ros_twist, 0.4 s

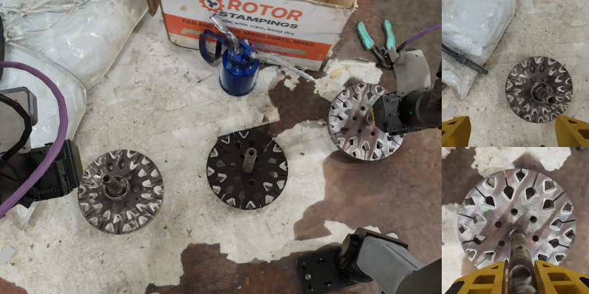R 236 -343 131, 34 1 -94, -6 -100 -3, 17. L 247 207 276, 41 -3 -91, -8 -100 0, 59. Camera 57 10 801, 28 -7 -96, -26 -97 0

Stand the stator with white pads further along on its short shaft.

right_twist: {linear: {x: 0.025, y: 0.002, z: -0.003}, angular: {x: 0.00, y: 0.19, z: 0.01}}
right_gripper: {position: 0.013}
left_twist: {linear: {x: -0.003, y: 0.000, z: 0.003}, angular: {x: 0.00, y: 0.00, z: 0.00}}
left_gripper: {position: 0.060}
